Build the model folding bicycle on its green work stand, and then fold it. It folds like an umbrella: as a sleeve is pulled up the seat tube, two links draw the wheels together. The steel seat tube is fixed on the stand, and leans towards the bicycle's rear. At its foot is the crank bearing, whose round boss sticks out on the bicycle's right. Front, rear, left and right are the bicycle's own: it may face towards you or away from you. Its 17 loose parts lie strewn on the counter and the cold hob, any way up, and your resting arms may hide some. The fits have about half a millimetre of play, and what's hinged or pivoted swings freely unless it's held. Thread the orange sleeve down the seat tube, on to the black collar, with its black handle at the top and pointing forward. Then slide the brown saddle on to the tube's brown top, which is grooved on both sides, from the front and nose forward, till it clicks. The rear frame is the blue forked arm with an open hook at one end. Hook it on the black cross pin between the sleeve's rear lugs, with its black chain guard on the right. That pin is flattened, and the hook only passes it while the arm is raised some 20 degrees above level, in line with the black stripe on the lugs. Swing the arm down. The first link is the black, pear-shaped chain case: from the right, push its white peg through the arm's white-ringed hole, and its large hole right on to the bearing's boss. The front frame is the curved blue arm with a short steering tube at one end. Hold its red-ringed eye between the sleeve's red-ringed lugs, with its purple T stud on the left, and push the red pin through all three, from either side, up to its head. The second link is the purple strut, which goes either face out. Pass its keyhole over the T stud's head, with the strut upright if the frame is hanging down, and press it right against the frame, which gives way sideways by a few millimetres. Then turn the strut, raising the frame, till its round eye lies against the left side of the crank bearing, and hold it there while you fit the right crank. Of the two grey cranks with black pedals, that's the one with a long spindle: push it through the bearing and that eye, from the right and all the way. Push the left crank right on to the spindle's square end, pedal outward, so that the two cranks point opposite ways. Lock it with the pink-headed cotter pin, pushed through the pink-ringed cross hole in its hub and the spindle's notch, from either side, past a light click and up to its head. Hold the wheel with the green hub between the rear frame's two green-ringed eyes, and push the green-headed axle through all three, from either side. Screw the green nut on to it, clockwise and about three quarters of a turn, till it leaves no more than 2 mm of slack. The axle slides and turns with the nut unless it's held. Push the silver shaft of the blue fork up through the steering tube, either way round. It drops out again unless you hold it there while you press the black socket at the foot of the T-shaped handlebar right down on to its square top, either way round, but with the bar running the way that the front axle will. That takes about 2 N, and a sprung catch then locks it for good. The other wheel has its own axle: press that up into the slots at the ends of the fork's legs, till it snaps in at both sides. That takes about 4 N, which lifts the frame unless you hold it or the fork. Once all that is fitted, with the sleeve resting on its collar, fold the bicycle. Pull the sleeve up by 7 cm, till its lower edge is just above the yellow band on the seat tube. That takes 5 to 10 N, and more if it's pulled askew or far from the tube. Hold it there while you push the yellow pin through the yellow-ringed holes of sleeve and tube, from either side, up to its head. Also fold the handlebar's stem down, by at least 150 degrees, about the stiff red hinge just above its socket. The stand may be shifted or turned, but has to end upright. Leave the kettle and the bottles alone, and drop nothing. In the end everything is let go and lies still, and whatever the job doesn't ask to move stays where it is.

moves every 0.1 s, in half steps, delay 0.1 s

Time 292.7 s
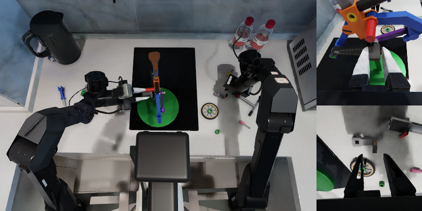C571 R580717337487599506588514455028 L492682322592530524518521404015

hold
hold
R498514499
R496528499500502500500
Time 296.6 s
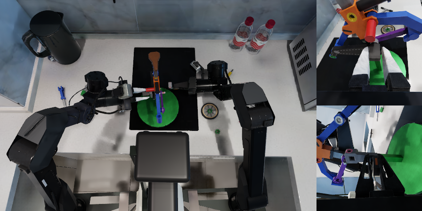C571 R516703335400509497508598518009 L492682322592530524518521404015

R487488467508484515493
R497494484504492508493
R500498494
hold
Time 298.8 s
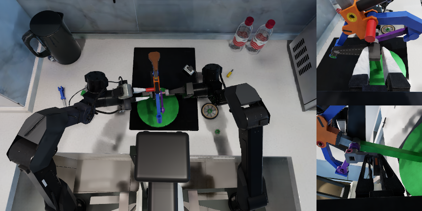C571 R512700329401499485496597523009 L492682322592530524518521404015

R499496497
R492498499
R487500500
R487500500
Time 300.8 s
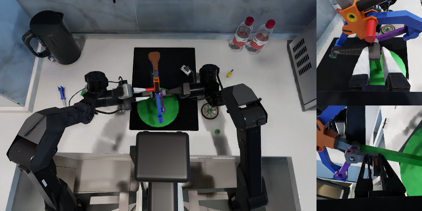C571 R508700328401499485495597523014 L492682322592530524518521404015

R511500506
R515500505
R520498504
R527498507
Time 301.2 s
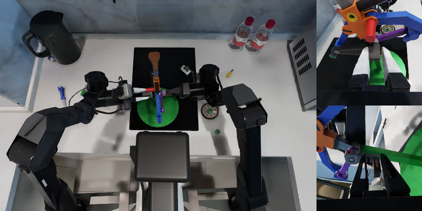C571 R508700328401499485496597522018 L492682322592530524518521404015

R535500509
R539498515
R541496515499504497500
R553502523485512489500
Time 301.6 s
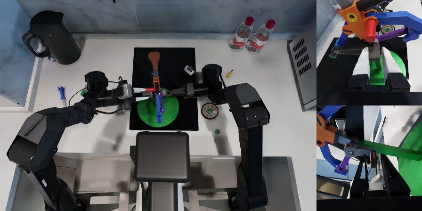C571 R513701329401499485496597522018 L492682322592530524518521404015

R564506531473520481500
R583518537457534472510
R595526537444542465510
R611530527438550464506
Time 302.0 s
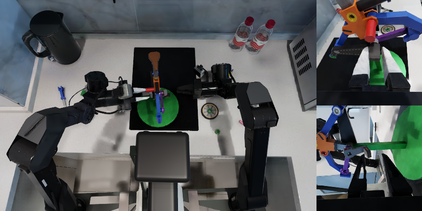C571 R524705334401513499513599496024 L492682322592530524518521404015

R617532520432554464500
R624532506431558466500
R627530496432560468500
R629526482434564469500
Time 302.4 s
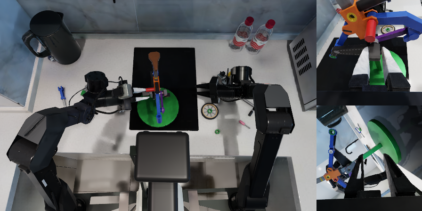C571 R546713336412544520526578442027 L492682322592530524518521404015

R629522471436564471500
R627516456437568474500
R626516446439570474500
R621510429443572476500
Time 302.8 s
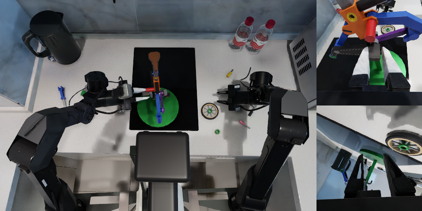C571 R569719330436572527502537407027 L492682322592530524518521404015

R617506422443572476500
R602498415448570477500
R592494416455566477500
R569490429466550483500
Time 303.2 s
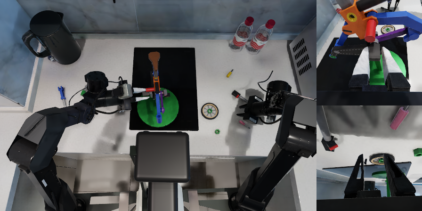C571 R590721315463591518458502409027 L492682322592530524518521404015

R549490444476538488500
R528494471489522494500
R512494487497508497500
R507496498
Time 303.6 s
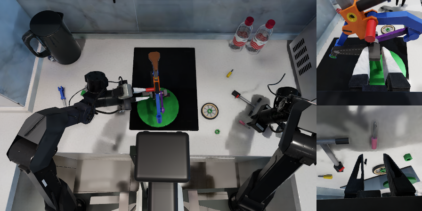C571 R598720306473596511440493420027 L492682322592530524518521404015

R505496497
R504498499
R504498499
R504498499
R504496499
R504496499
R504498499
R504498499
R504496499
R504496499
R504498499
R504498499
R504496499
R505496497
R506496500
R504498499
R504498499
R504498499
R504498499
R504498499
R504498499
R504498499
R500512500
R495526503502498501500
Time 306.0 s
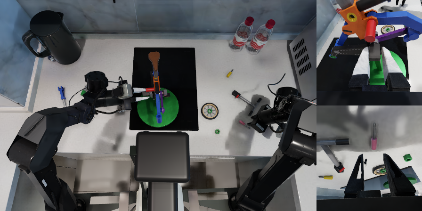C571 R598720306474596511440493421027 L492682322592530524518521404015

R488544505
R484558503
R483556501
R484544499497496503500
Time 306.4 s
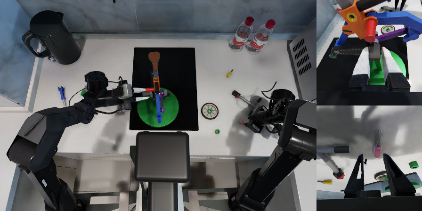C571 R597728307474596513440494420027 L492682322592530524518521404015

R489528501
R492518499
R496510501
R496504499
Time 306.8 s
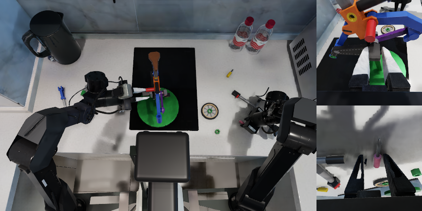C571 R596733307473596512441493420027 L492682322592530524518521404015

R498502499500500500473
R497502501500500500473
R497502501500500500486
R497502501500500500491
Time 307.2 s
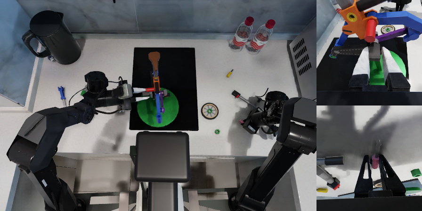C571 R596733307473596512440493420010 L492682322592530524518521404015

R497502501500498500491
R497502501500498500491
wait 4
R502492501502500501491
R508482501
R507466504504498499491
R505456510506494500491
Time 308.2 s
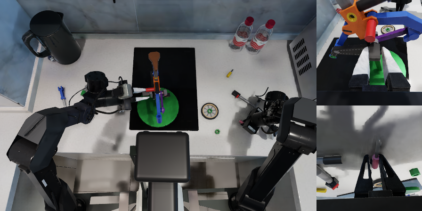C571 R595732307473596511441492419010 L492682322592530524518521404015

R498454527517476499491
R490458539528462498491
R477474558539444498491
R468486569545430496491
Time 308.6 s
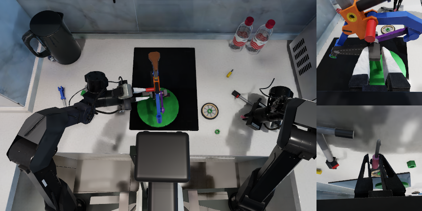C571 R594724312470594518460505408010 L492682322592530524518521404015

R459492577552424494491
R454496572553424492491
R451492568554424488491
R448490565556424488491
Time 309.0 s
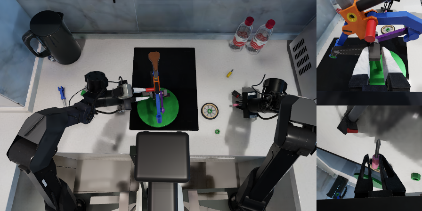C571 R586722326462586533514541410010 L492682322592530524518521404015

R442486563559426487491
R441484559559430485491
R437480553562430484491
R438478552562432484491
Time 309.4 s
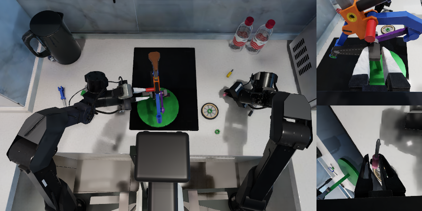C571 R575719338450575543559566455010 L492682322592530524518521404015

R436478545564434483491
R432476542566436483491
R430472535568438484491
R429472532569440482491
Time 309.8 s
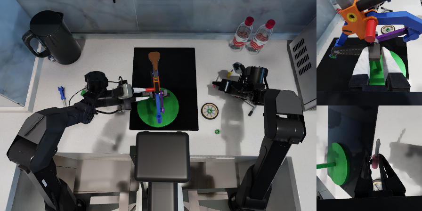C571 R562715347436560548575563521010 L492682322592530524518521404015

R429470526573442481491
R426468521574444484491
R428466515576448484491
R429466511576450484491
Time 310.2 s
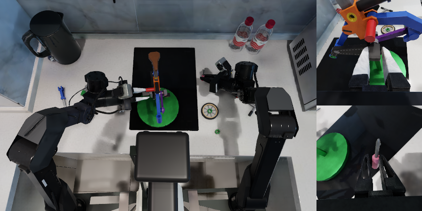C571 R548708352424544547561525575010 L492682322592530524518521404015

R429466507578452485491
R428464502582454486491
R428464496584456487491
R430464490583458489491
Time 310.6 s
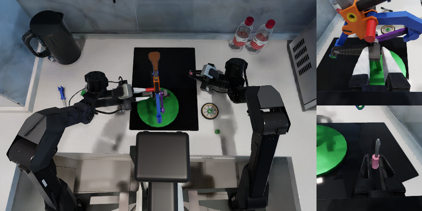C571 R534701353413528540531468590010 L492682322592530524518521404015

R431464485585462491491
R432464483586464494491
R434466475587466496491
R435466473589468499491
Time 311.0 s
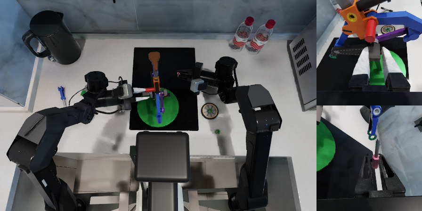C571 R520694350405513528506418557010 L492682322592530524518521404015

R441468469588470501491
R443470467584474501491
R455476471570480503491
R462478473557484505491
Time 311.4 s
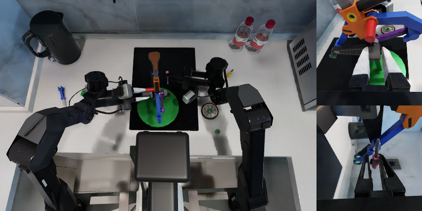C571 R509688344401501513499400499010 L492682322592530524518521404015

R478486483536490505491
R487492489520494502491
R497496497510498501491
hold
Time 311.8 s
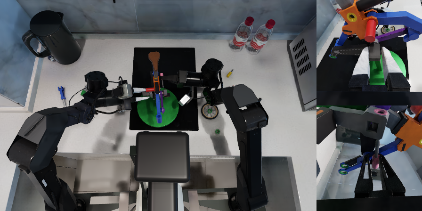C571 R505686341400496507502403476010 L492682322592530524518521404015

hold
hold
hold
R506504502492498498491
R511508504484498497491
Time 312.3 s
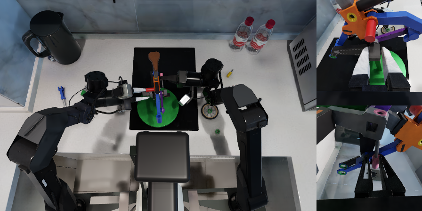C571 R504686340400496506502403476010 L492682322592530524518521404015

R511508504482498496491
R511508504486498498491
R509506505492500498491
R507500504
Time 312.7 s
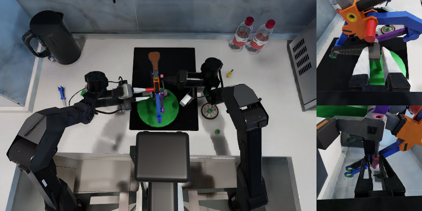C571 R505687340400498503501401486010 L492682322592530524518521404015

R505498504
R505498504
R505500504
R505500504
R505498504
R505498504
R505498504
R505500504
R505500504
R503500503
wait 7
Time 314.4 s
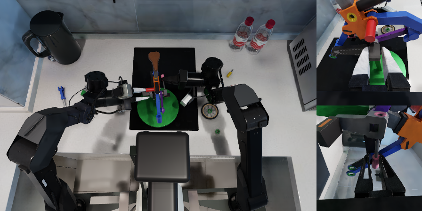C571 R506688340400499504501401487010 L492682322592530524518521404015

hold
R498500499
R494502498
R494502498
R495500496
R497498495
R498498493
R498498493
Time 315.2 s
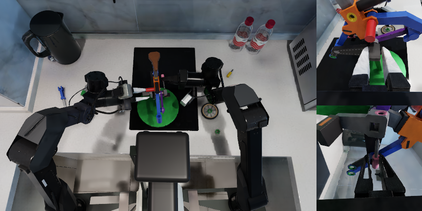C571 R506688340400499504500401487010 L492682322592530524518521404015

R498496493
R495500494
R495504494
R497504495
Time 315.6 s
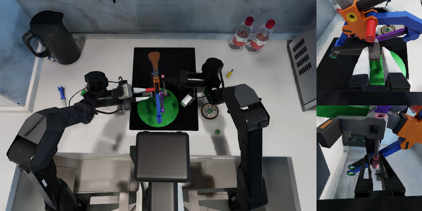C571 R506688340400499504500401487010 L492682322592530524518521404015

R501502496
R499498496
R496498492
R492498491
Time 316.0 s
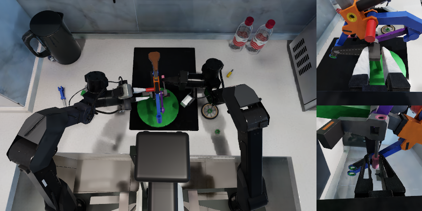C571 R506688340400499504500401487010 L492682322592530524518521404015

R494498494
R497498491
R502500486
R502500486
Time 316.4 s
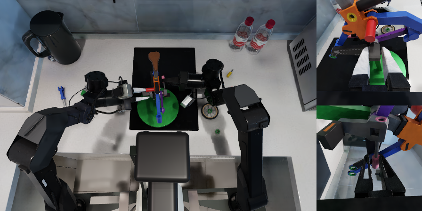C571 R506688339400499505500401486010 L492682322592530524518521404015

R499502483
R496502480
R497502484
R497504482
